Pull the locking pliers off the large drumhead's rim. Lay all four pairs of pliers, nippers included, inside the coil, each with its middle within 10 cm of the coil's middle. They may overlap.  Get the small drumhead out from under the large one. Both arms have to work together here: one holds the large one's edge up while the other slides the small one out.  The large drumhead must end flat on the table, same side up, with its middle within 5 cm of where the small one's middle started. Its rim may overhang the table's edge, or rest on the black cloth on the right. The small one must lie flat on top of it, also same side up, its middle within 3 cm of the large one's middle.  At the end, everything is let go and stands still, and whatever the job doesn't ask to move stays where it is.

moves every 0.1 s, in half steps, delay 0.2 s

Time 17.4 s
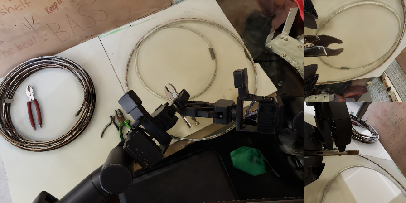C575 R521664292416550521554570547012e644611235 L518664300538565566564430532067e432631199

hold
L502500501499502502460
L502500501499502502460
L502498501500500500460
L502500501500500500460
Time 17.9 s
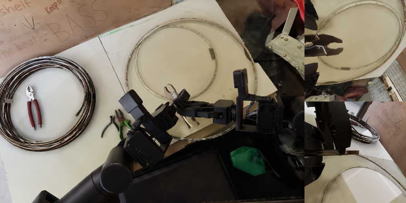C575 R521664292416550521554570547012e644611235 L519664300538565566565431531047e432631199

L504496499501500498460
L504496499501500498460
L504498501501500498460
L504496501
L502496501
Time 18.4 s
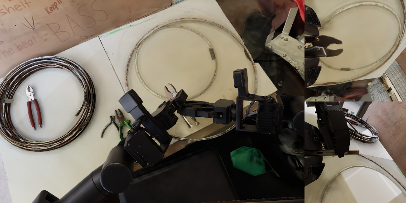C575 R521664292416550521554570547012e644610235 L518664300537565566565431532042e432631199

L502498501
L502498501
L503498499
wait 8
R501498496500500500535
R503496497500500500535
R519490494498500499529 L500498500
R539490498499502497513 L496500501
R558490489498506499500 L475498498496502505490
R572490479492510504500 L457496497495502509490
R586506463482520509500 L422490502493500515490
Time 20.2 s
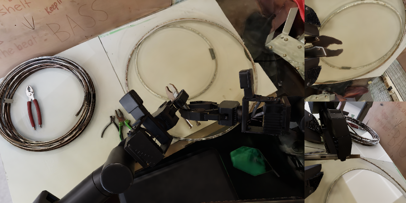C575 R526659289415548520552572546046e646605228 L519664299539566564565431532042e430629199

R593518453477526513500 L401488499490502518490
R598534439470530515500 L378486507489502520490
R599542435467534519500 L368488512489504522490
R600550438464534520500 L362492522488504523490e456448505
R598554439465534518500 L360494530486502525490e468456513
